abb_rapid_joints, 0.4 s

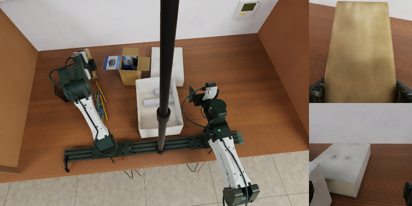R joints 6 0 0 -5 0 4, 240 -217 188, 99 12 -8, 12 -99 -5, 93. L joints 17 129 75 22 4 2, 560 417 66, 83 20 -52, 24 -97 1, 66. Camera -190 34 890, 46 -3 -89, -9 -100 -2
T_ROB_R: MoveAbsJ [6.4,0.3,-0.1,-4.9,-0.4,3.5], vmax, fine, tool0;
T_ROB_R: g_MoveTo 93.4;
T_ROB_L: MoveAbsJ [17.4,129.1,75.1,22.2,3.7,1.8], vmax, fine, tool0;
T_ROB_L: g_MoveTo 65.5;

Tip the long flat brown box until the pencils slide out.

T_ROB_L: MoveAbsJ [14.9,141.1,106.9,-10.0,3.9,4.8], vmax, fine, tool0;
T_ROB_L: g_MoveTo 23.9;
